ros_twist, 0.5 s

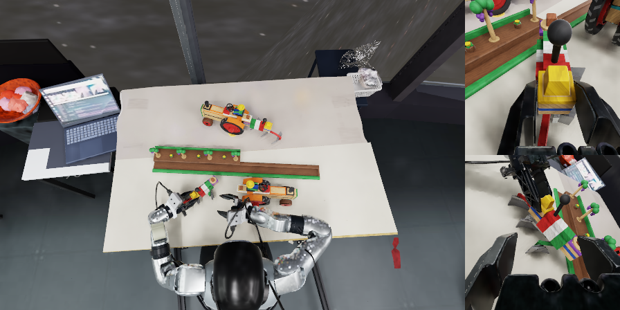R 238 61 130, 35 88 -32, 83 -13 54, 60. L 285 173 77, 57 -74 -35, -79 -61 1, 31. Camera 77 4 1031, 37 1 -93, -3 -100 -2

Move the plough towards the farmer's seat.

right_twist: {linear: {x: 0.000, y: 0.000, z: 0.000}, angular: {x: 0.00, y: 0.00, z: 0.00}}
right_gripper: {position: 0.060}
left_twist: {linear: {x: 0.000, y: 0.000, z: 0.000}, angular: {x: 0.01, y: 0.03, z: 0.01}}
left_gripper: {position: 0.053}
